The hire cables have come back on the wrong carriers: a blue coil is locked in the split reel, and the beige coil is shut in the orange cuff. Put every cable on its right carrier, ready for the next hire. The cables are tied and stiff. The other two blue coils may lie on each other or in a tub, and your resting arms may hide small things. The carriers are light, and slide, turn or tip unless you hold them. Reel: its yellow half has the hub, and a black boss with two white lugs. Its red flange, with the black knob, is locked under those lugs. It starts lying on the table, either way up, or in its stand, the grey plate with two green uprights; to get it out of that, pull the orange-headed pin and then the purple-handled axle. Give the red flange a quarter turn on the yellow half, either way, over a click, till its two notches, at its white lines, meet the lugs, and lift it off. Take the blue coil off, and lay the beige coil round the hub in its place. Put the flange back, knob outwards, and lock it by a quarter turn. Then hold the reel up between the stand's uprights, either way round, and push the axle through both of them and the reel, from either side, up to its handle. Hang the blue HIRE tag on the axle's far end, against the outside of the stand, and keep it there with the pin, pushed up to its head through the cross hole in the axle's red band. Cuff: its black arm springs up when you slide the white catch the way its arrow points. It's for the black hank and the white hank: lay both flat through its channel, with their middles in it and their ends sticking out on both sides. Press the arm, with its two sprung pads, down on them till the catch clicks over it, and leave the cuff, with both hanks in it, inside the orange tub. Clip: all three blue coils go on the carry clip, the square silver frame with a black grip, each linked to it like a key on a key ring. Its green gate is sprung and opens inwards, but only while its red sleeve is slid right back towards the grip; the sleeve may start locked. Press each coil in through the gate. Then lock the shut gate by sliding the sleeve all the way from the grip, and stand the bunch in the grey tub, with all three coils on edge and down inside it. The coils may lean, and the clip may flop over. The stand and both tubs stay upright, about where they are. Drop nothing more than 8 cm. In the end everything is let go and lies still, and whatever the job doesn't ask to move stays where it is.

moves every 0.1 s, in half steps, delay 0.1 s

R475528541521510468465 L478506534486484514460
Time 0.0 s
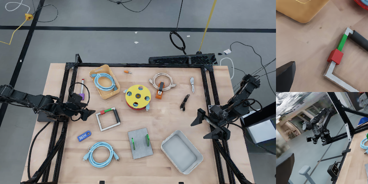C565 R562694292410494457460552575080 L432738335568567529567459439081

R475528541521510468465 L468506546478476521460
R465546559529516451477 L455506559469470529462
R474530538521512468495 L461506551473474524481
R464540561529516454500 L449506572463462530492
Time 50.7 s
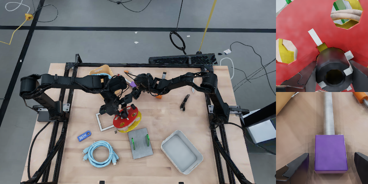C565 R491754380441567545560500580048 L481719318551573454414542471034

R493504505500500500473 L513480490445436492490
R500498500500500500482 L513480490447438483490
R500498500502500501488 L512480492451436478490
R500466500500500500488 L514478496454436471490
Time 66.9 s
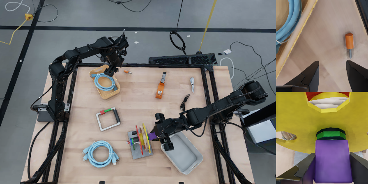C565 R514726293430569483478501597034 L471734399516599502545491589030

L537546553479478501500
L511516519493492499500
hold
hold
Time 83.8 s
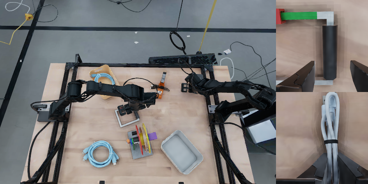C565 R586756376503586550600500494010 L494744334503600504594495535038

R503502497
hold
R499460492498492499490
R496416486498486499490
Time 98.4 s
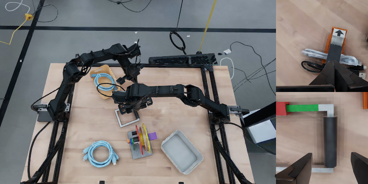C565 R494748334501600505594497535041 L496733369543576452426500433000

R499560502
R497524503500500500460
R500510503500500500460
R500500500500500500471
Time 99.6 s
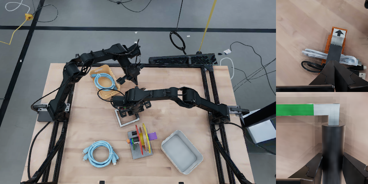C565 R494751335502600507593496536020 L496733369543576452426500433000

R482398519555450511490
R480404522569440510490
R484402523571442511490
R488404524573446508490 L468476479500484497534
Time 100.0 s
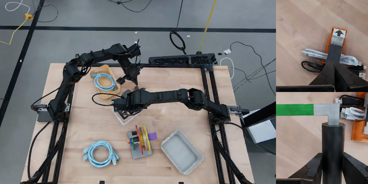C565 R491728339484588545573480565020 L496733369543576452426500433000

R492406519575448506490 L435454456499468492534
R496404520576452505490 L421440442497452485526
R502404520577452503490 L426434435497446482507
R509412518574460501490 L440428428498436480500
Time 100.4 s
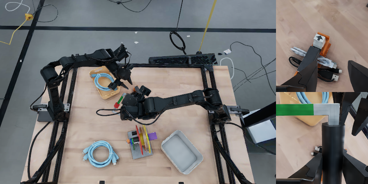C565 R489712342462561570552451570020 L485724360559572464444504417033

R512420514568464501490 L449426423498428478500
R514430514560470502490 L456426424496422476500
R517434511558472501490 L456428424494422475500
R521432512560472502490 L464434433496426476500
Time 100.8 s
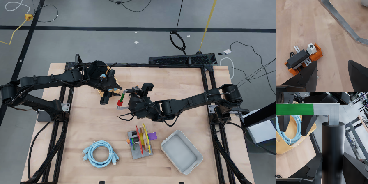C565 R491695346440522577535420550020 L474707343579561503498508400034

R527432514564472500490 L469440439498430478500
R518460509541482500490 L481444441498432480500
R506486499513494500490 L489446440496432479500
L514454447498430478500
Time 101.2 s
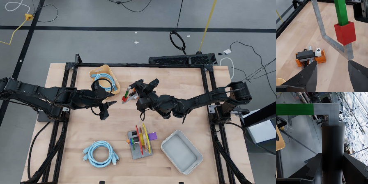C565 R494686347430500571529409529020 L470697332578551537539506408034

L535464451498430478500
L525478472498458486500
L508490491501486496500
hold
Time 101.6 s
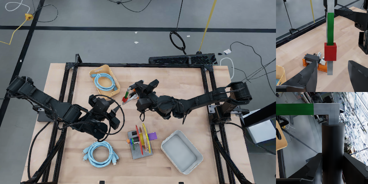C565 R494686347430501571529409530020 L474691324565543563570499429034

hold
hold
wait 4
L522522523502500494500
L546542548506498489500
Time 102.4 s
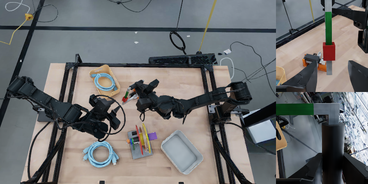C565 R494686347430501571529409530020 L475692325565542563570499429034

L545540549505498494500
L534524535
L517510517500502500476
L506504505500500500476
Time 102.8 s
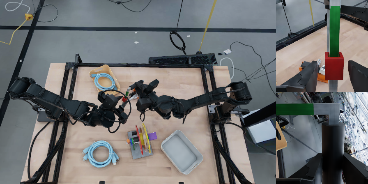C565 R494686347430501571529409530020 L483698333566539565571498429029

L498500499500500500485
L498502499500500500492
L500502500500500500492
L500500500500500500492
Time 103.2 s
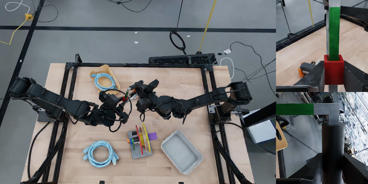C565 R494686347430501571529409530020 L483698333566539564570498429018

L503486505
L508472509
L510464510
L510460510
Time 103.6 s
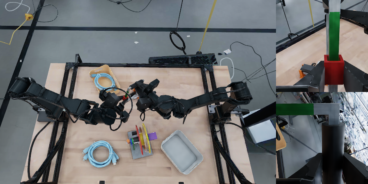C565 R494685347430500571530409530020 L484696334566539564570499429018

L505474507
L503488503
R500504500 L502496501501500498517
L500496500501500498517
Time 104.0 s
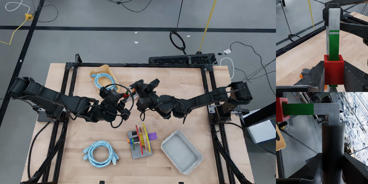C565 R494686347430500572530409530020 L485692335566539564570499429021

L500496500500500497513
R500492500
R500496500
R502496501
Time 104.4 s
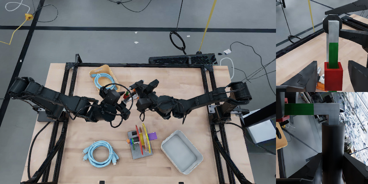C565 R494687347430501572529409530020 L485691335566538565570498429034

hold
L481496479
L462490461499500502500
L450488450
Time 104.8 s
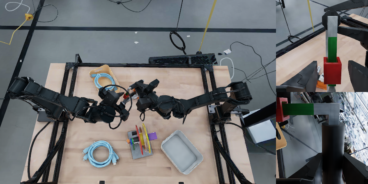C565 R494686347430501572529409530020 L483691333566539564570498429034

L451488453
L470492473
L491496492
hold
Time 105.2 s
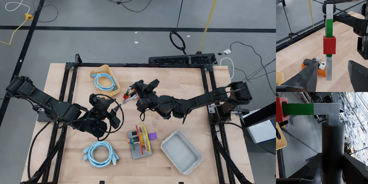C565 R494686347430501572529409530020 L475689325566539564570498429034

hold
hold
L486516524480472496513
L470534550460444496513
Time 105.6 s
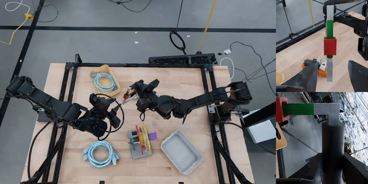C565 R494686347430501572529409530020 L475689326565540565572497430036

L459546567447426493508
L459548570442422492500
L460548568442420492500
L459548567442420492500
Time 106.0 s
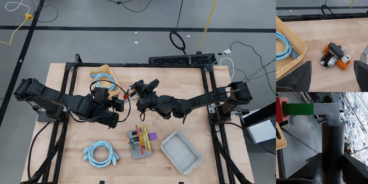C565 R494686347430501572529409530020 L466699341527566570596474488046

L459550567443422490500
L460548565443422490500
L461548564442422492500
L461548564442420492500
